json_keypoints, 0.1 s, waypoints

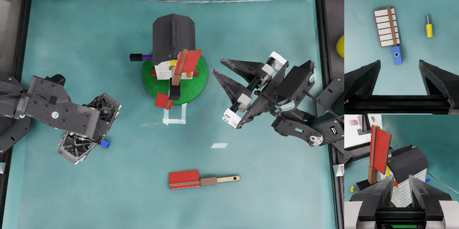R 50 -94 233, 62 78 -9, 78 -62 -1, 20. L -54 187 102, 11 24 -96, 82 -56 -5, 55. Camera -165 -11 786, 22 2 -98, 1 -100 -2
{"right": {"points": [-24.9, -187.7, 243.4, 33.8, -81.5, 233.3, 65.4, -106.8, 233.0]}, "left": {"points": [-66.6, 158.4, 218.2, -22.8, 166.2, 100.5, -85.0, 208.7, 104.4]}}

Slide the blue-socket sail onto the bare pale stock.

{"right": {"points": [-24.5, -187.8, 243.1, 34.2, -81.6, 232.2, 66.3, -107.3, 232.1]}, "left": {"points": [-78.9, 174.5, 195.5, -31.9, 183.8, 79.1, -97.4, 222.5, 80.7]}}
